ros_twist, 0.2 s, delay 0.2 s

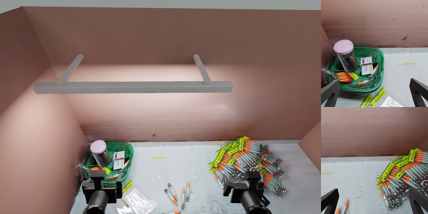R 443 -254 371, 93 -2 -37, -1 -100 1, 89. L 436 258 370, 92 4 -39, 4 -100 -2, 90. Base. Head 0 44. Camera 158 59 1000, 74 -1 -67, 1 -100 2

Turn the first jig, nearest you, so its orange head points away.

right_twist: {linear: {x: 0.000, y: 0.000, z: 0.000}, angular: {x: 0.00, y: 0.00, z: 0.00}}
right_gripper: {position: 0.089}
left_twist: {linear: {x: 0.000, y: 0.000, z: 0.000}, angular: {x: 0.00, y: 0.00, z: 0.00}}
left_gripper: {position: 0.089}
cmd_vel: {linear: {x: 0.050, y: 0.015}, angular: {z: 0.00}}
head: {pan: 0.00, tilt: 0.00}
